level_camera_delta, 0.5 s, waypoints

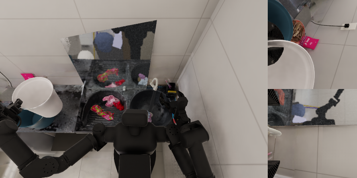R 234 805 439, -13 27 95, 99 0 14, 105. L -758 789 355, -47 55 69, 80 -7 60, 15. Camera 1275, 0 87 50, 100 0 0

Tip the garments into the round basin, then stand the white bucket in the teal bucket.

L425491479510480492485
